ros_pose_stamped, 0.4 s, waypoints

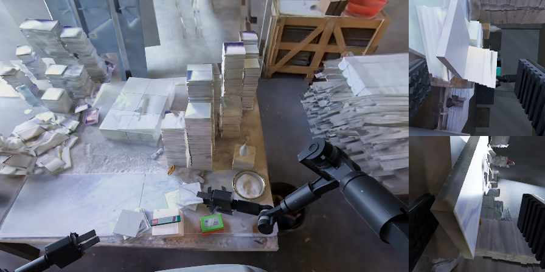R 473 -31 68, 38 91 -15, 5 14 99, 55. L 345 394 96, 46 -87 -14, 7 -13 99, 57. Camera 37 -27 1029, 63 -4 -78, -10 -100 -3
right_pose: {position: {x: 0.4732, y: -0.0310, z: 0.0684}, orientation: {x: 0.146, y: 0.744, z: 0.639, w: 0.128}}
right_gripper: {position: 0.0550}
left_pose: {position: {x: 0.3448, y: 0.3938, z: 0.0963}, orientation: {x: 0.734, y: 0.184, z: 0.157, w: 0.635}}
left_gripper: {position: 0.0571}

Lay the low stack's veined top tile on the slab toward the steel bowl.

right_pose: {position: {x: 0.4732, y: -0.0310, z: 0.0684}, orientation: {x: 0.149, y: 0.741, z: 0.643, w: 0.122}}
right_gripper: {position: 0.0156}
left_pose: {position: {x: 0.3443, y: 0.3946, z: 0.0964}, orientation: {x: 0.734, y: 0.184, z: 0.157, w: 0.635}}
left_gripper: {position: 0.0577}
